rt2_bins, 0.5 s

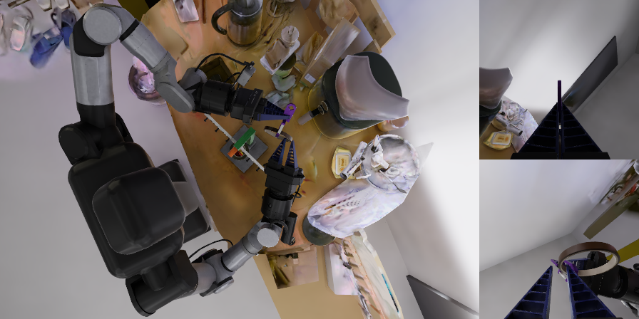R 455 -29 454, 57 74 36, -54 67 -51, 23. L 469 35 524, 74 -64 20, -59 -48 64, 5. Camera 281 -58 1347, 3 5 -100, 90 -44 1

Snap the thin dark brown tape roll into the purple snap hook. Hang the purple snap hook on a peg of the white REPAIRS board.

0 124 123 125 128 127 128 193 128 128 128 128 128 128 255
